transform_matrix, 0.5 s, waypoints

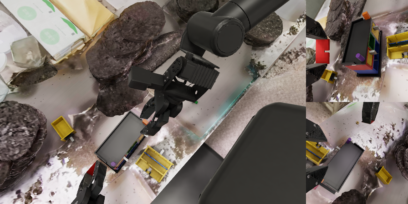R 302 -25 287, 13 53 -84, 70 -65 -30, 49. L 312 174 256, 51 -41 -76, 4 89 -45, 51. Camera 178 68 946, 22 -23 -95, -72 -69 0
right matrix: 0.705 0.696 0.133 0.302 0.542 -0.650 0.532 -0.025 0.458 -0.303 -0.836 0.287; gripper: 0.049
left matrix: -0.859 0.040 0.510 0.312 -0.201 0.890 -0.409 0.174 -0.470 -0.454 -0.757 0.256; gripper: 0.051

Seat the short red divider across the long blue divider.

right matrix: 0.704 0.697 0.132 0.302 0.543 -0.649 0.533 -0.025 0.458 -0.303 -0.836 0.287; gripper: 0.050
left matrix: -0.590 0.505 0.630 0.306 0.128 0.829 -0.544 0.091 -0.797 -0.240 -0.554 0.253; gripper: 0.009
